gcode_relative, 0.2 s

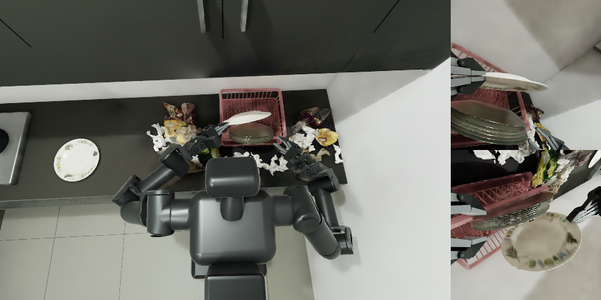R 351 -259 163, 75 62 -22, 57 -44 70, 35. L 410 6 253, 63 -74 -24, -69 -40 -60, 3. Camera -28 18 1238, 30 -1 -95, -3 -100 0

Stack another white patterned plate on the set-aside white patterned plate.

T1 G91 G1 X9.0 Y-19.8 Z1.9 A5.0 B8.1 C-10.6 S40.8
T2 G91 G1 X12.1 Y36.7 Z25.7 A-9.8 B5.0 C3.4 S0.0
